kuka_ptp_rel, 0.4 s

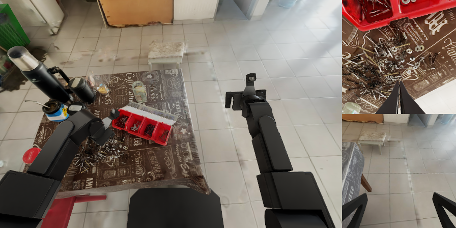R joints -7 8 1 -85 -1 -1 35, 612 -267 188, 83 -8 -55, -2 -99 13, 99. L joints 5 -27 -13 82 24 -26 -82, 444 298 97, -1 1 -100, -57 -82 -1, 1. Torso joints 0. Base. Camera 219 25 704, 50 0 -87, 0 -100 0

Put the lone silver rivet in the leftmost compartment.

L: PTP_REL {A1 11.53, A2 1.38, A3 -6.06, A4 -10.69, A5 1.16, A6 1.61, A7 1.02}
L: GRIP(0.0)
